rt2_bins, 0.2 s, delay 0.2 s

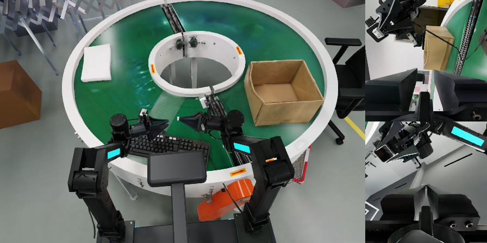R 331 -17 287, 11 98 14, -81 1 59, 3. L 373 51 207, 26 -96 -5, -10 2 -99, 24. Camera -143 -8 961, 57 -1 -82, -6 -100 -3

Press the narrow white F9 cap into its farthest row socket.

0 128 128 128 128 128 128 255 128 128 128 127 128 129 181
